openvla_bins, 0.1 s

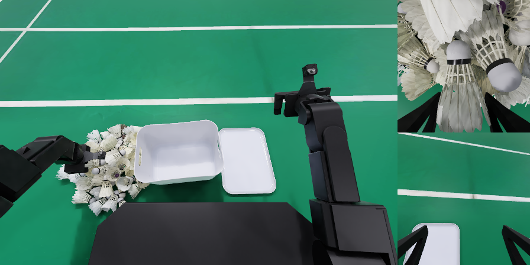R 302 -116 564, 11 -45 89, 99 -7 -15, 99. L -469 129 737, -13 40 91, 13 91 -38, 57. Base. Camera 798, 0 -50 -86

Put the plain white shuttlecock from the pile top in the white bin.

128 128 128 128 128 128 253 127 128 127 128 128 128 133 128 128 128
